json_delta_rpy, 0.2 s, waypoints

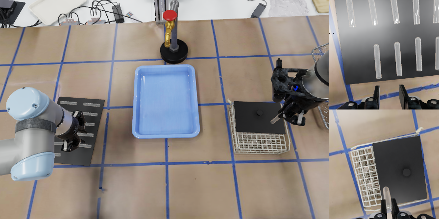R 413 -352 221, 0 -1 -100, 98 -21 0, 10. L 400 292 96, 6 1 -100, 98 -18 6, 30. Camera 176 -17 806, 41 2 -91, -2 -100 -3

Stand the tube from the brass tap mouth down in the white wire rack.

{"right": {"position": {"x": -40.4, "y": -47.9, "z": -30.8}, "rotation": {"roll": 0.0, "pitch": -0.1, "yaw": 7.4}, "grip": 0.00}, "left": {"position": {"x": -10.1, "y": 28.9, "z": -39.4}, "rotation": {"roll": -0.4, "pitch": 3.6, "yaw": 3.3}, "grip": 0.34}}
